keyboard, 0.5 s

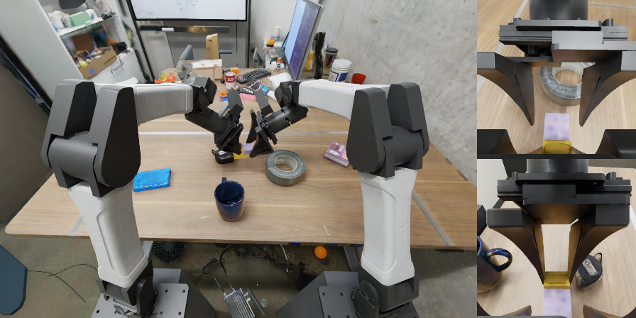R 38 439 463, -85 52 -12, -13 2 99, 63. L -10 433 457, 77 63 10, 14 -2 -99, 29. Camera 545, -1 73 69, 100 1 0

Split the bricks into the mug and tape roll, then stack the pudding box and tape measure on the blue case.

R> x1 L> x29
